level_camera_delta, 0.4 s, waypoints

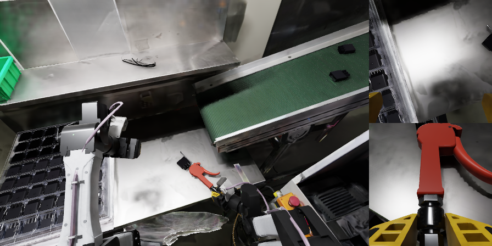R 138 818 293, -61 50 62, 71 0 70, 24. L -225 540 342, 2 89 45, 100 1 -7, 94. Camera 841, 0 76 65, 100 0 0

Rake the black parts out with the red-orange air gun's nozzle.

R445505465498474499476 L500500500
